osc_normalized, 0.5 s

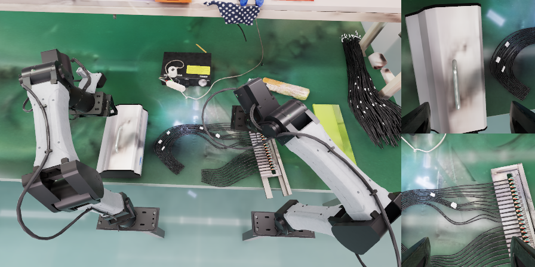R 271 -114 275, 58 8 -81, 2 -100 -8, 67. L 288 332 255, 29 -18 -94, -5 -98 17, 68. Camera -100 9 865, 47 2 -89, 4 -100 0

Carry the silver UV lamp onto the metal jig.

[-0.021, 0.386, -0.083, 0.106, -0.080, 0.007, -0.17, 0.008, 0.025, -0.094, -0.102, 0.055, -0.017, -0.18]
